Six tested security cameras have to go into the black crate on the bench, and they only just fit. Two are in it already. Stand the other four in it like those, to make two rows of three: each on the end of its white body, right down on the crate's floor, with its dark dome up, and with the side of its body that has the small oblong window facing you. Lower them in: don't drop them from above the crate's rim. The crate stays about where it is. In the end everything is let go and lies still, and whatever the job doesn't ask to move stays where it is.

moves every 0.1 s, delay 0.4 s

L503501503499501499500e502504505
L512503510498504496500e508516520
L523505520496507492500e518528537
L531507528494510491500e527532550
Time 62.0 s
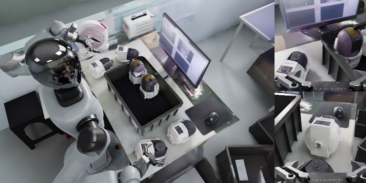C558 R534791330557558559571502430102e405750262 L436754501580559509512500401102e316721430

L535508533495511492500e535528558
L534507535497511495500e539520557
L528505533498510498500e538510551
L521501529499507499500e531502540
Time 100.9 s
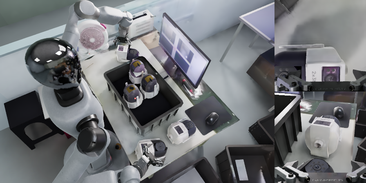C558 R534791330557558559571502430102e405750262 L467799537486599500402486510102e418671491

L500505500
L500503501
L499504501
L500505501
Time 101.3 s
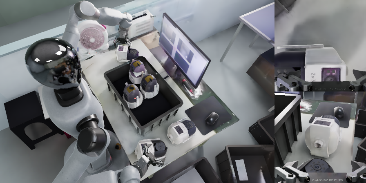C558 R534791330557558559571502430102e405750262 L466801537486599500401486510102e417673492

L499506500
L499505501
L499505501e496507503
L499505501e496508503
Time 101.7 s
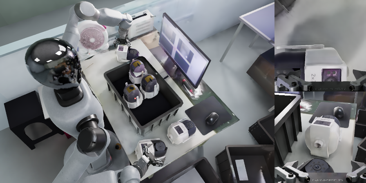C558 R534791330557558559571502430102e405750262 L466803537486599500402486510102e417674493

L500505500
L500504500
L500502501
hold
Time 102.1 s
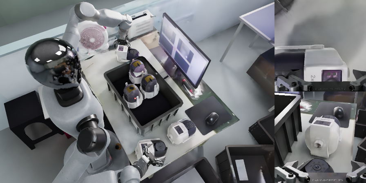C558 R534791330557558559571502430102e405750262 L466804537486599500402486510102e417676493

hold
hold
hold
L500501500500500500460
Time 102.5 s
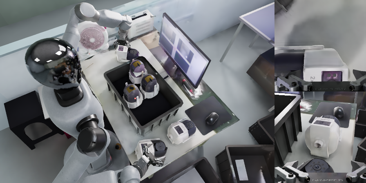C558 R534791330557558559571502430102e405750262 L466805537486599500402486510102e417677494

L500500500500500500460
L500500500500500500460
L499500500500500500460
L499500500500500500460
L499500501500500500460
hold
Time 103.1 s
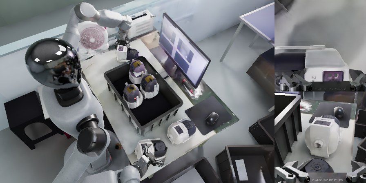C558 R534791330557558559571502430102e405750262 L466805537486599500401486510088e416677494

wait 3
L499493494500495500490
L498487488500490500490
L500488485500489499490
L502493484500489498490
L499497484500489499490
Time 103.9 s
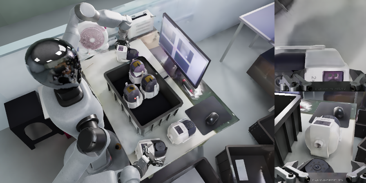C558 R534791330557558559571502430102e405750262 L465805537486599500401486507088e415676494

L500498489500493499490
L501498489500493497490
L500499487501490496490
L499500484500489496490
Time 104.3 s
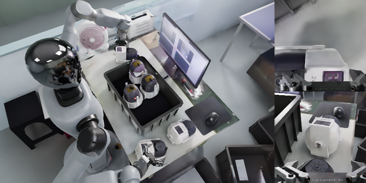C558 R534791330557558559571502430102e405750262 L464802531487599498401487490088e411674494

L501499488499494497490
L501498490501495495490
L500497489503491492490
L498498485502491493490
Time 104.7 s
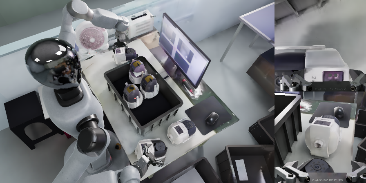C558 R534791330557558559571502430102e405750262 L462802526491600497403491476088e405673494

L498498483502493491490
L500495485504493487490
L500495487503495490490
L501496485503497489490
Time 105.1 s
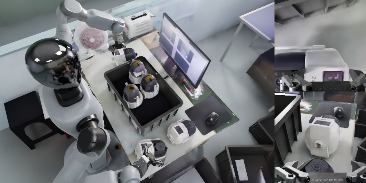C558 R534791330557558559571502430102e405750262 L461803523499600499406499465088e393673494

L501495489506496485490
L500497487507496483490
L503497483507498483490
L500496490508498483490
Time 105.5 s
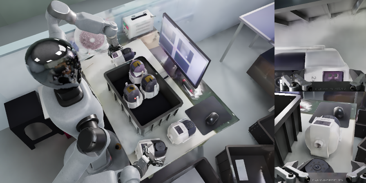C558 R534791330557558559571502430102e405750262 L459801519514599506411516458088e376677492

L494500493508498484490
L496503493508498484490
L499504493508499484490
L499506495509499485490
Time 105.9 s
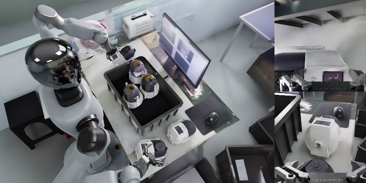C558 R534791330557558559571502430102e405750262 L459801516537591518420542456088e362678486

L499507497509499485490
L500509497508499485490
L499510499507499487490
L500507502506500490490
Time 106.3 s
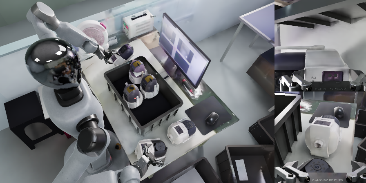C558 R534791330557558559571502430102e405750262 L458804514557577531434564461088e360673484

L501505504506500492490
L502504504506499492490
L502504503505499492490
L502503503504500492490
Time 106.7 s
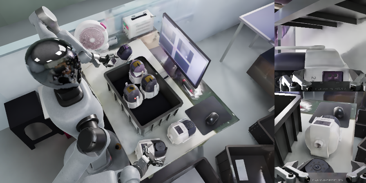C558 R534791330557558559571502430102e405750262 L457808512569562537447579468088e360682487

L502501505504500494490
L502501504504500496490
L503499504504500495490
L503499504503500494490
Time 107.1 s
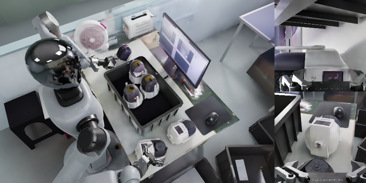C558 R534791330557558559571502430102e405750262 L458811513575551541457586473088e360690489

L503500503503500495490
L503500503503500495490
L503500503504500495490
L502500504504500495490
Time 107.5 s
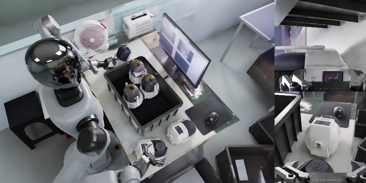C558 R534791330557558559571502430102e405750262 L458813513578545543462589476088e360697489

L502499504503500496490
L502499504503500496490
L503499503503500495490
L503499502503500495490
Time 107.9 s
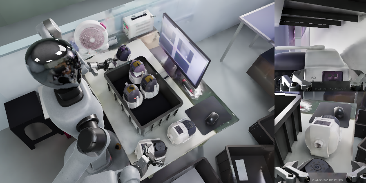C558 R534791330557558559571502430102e405750262 L458815513580539545467592479088e359703489

L502500503503500495490
L502499503502500496490
L502497503
L502496502
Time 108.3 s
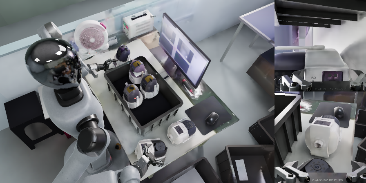C558 R534791330557558559571502430102e405750262 L459816513582534546471594482088e359708489

L502496502
L502496502
L502496501
L502496501
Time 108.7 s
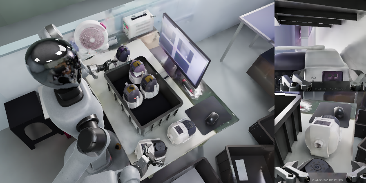C558 R534791330557558559571502430102e405750262 L459817514583531546474595483088e359711488

L501497501
L501498501
hold
hold
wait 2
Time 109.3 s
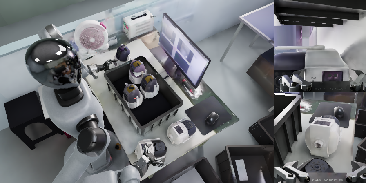C558 R534791330557558559571502430102e405750262 L459816514583530546475595483088e359710488

L495500497500500500514
L490500494500500500514
L486502492500500500512
L488507493
L487509493499500503500
L485507492
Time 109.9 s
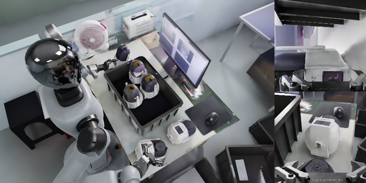C558 R534791330557558559571502430102e405750262 L458814514584528547476596485098e359710488

L482508490
L487508493
L486497493496500504500
L483485491494501506500
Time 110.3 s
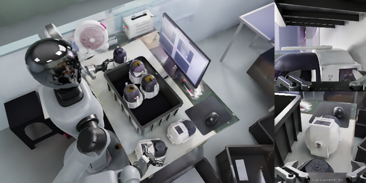C558 R534791330557558559571502430102e405750262 L455814511584527547477596485101e359708488

L490473494492502509500
L500466499490502511500
L509460505490502510500
L512462508490502510500
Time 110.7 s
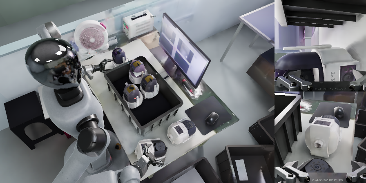C558 R534791330557558559571502430102e405750262 L450810510583532545473595483101e361698488

L512468509491502508500
L510473509493502507500
L503489505496501505500
hold
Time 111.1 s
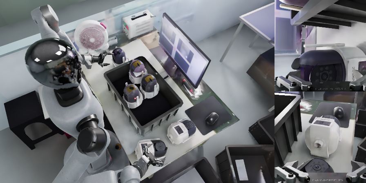C558 R534791330557558559571502430102e405750262 L452794513579549537459587471101e366671486

L495507498
L495507499
L495507499
L496505499
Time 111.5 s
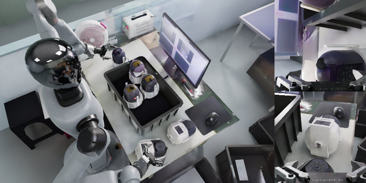C558 R534791330557558559571502430102e405750262 L456785516577555533455583468101e370657481

L497503500
L498502500
hold
hold
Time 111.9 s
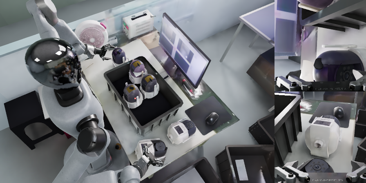C558 R534791330557558559571502430102e405750262 L455786516576556532454582467101e370657481

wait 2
L501499501496501504500
L502498502492502508500
L506492507491503509500
L506494507489503511500
L506493509489503512500
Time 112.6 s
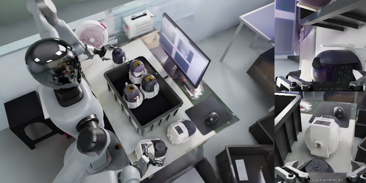C558 R534791330557558559571502430102e405750262 L454788515574560530451579463101e371655480

L507492509489503512500
L506493509490503511500
L506493509491503510500
L504495508494502507500
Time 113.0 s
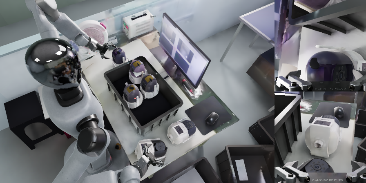C558 R534791330557558559571502430102e405750262 L455787516564576515438562452101e375648477

L505494508495502506500
L503496505493502508500
L506494508494502508500
L504496507497501504500
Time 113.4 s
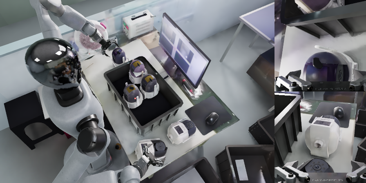C558 R534791330557558559571502430102e405750262 L457785518552585501428545447101e382646477

L504496506497501504500
L503497503493502507500
L506495506493502507500e511512510
L504496508497501504500e502510507
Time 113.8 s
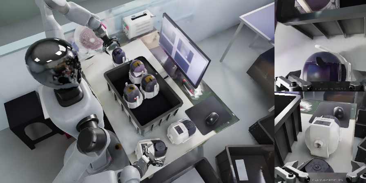C558 R534791330557558559571502430102e405750262 L458784519544590492423532445101e387647479

L504497507496501504500
L503498504493502507500
L506496507493502507500
L505496508494501507500
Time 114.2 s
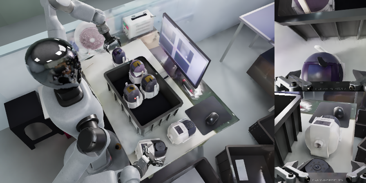C558 R534791330557558559571502430102e405750262 L458784520535592483420520444101e392650482

L505496508494501507500
L505496506497501503500e506511507
L504498506e497505503
L501499501
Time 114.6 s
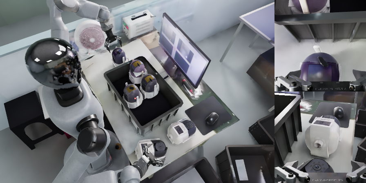C558 R534791330557558559571502430102e405750262 L458783520524593471417504444101e397655485

hold
hold
hold
hold
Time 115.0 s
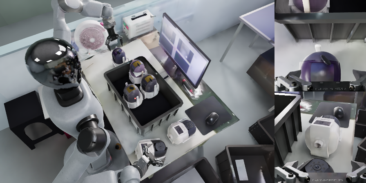C558 R534791330557558559571502430102e405750262 L459783521521592468417500445101e400658488

L502505501500501500500
L504511503500502501500
L503514504
L502509503e499509505
L502508502e496509505
L503510502500501499500
L502512502
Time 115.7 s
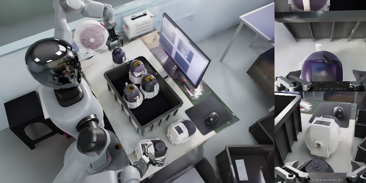C558 R534791330557558559571502430102e405750262 L460786522520592467416499446101e401660489

L501508501
L501507501
L501508501
L501508501e496509504
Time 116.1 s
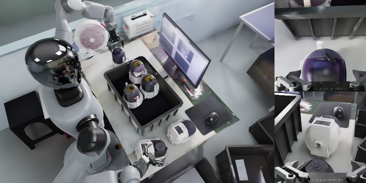C558 R534791330557558559571502430102e405750262 L461790523520592468415500447101e402664490

L501507501e494509504
L501505500
L501505500
L501505501
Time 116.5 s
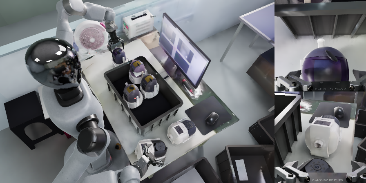C558 R534791330557558559571502430102e405750262 L461793523520592468415500447101e403666491

L500505501
L501505501
L501505500
L501505501e495507503
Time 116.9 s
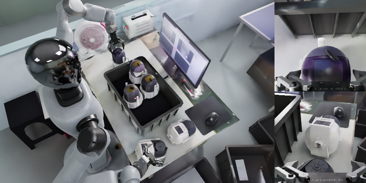C558 R534791330557558559571502430102e405750262 L461796523520592467415499447101e402668492

L501503501e494507503
L501503500
L501504500
L500505501
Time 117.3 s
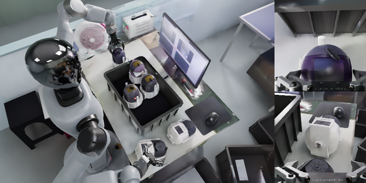C558 R534791330557558559571502430102e405750262 L461797523520592468415500447101e402669493

L500505501
L500505501
L500504500
L500502500
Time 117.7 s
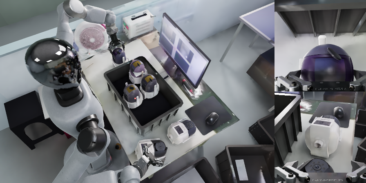C558 R534791330557558559571502430102e405750262 L462799523520592467415500447101e401671493

Le496503501
Le496503501
hold
hold
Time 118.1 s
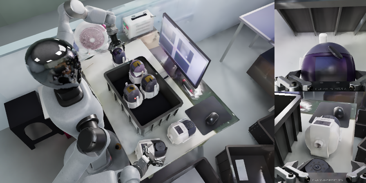C558 R534791330557558559571502430102e405750262 L462800523520592468415500447101e402672494

hold
L499501500500500500460
L499500500500500500460
L500500500500500500460
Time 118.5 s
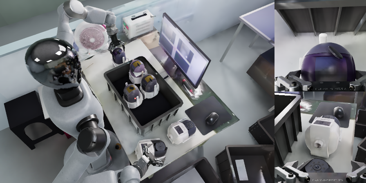C558 R534791330557558559571502430102e405750262 L462800523520592467415500447101e401673494

hold
hold
hold
hold
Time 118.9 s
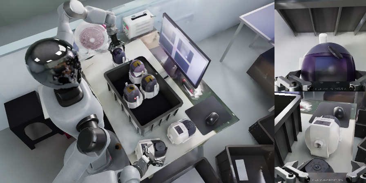C558 R534791330557558559571502430102e405750262 L462800523520592467415500447101e400672494

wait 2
L500487500
L500474500
L504458501
L506450501
L505445498
L505443495
L507445485
L507448477
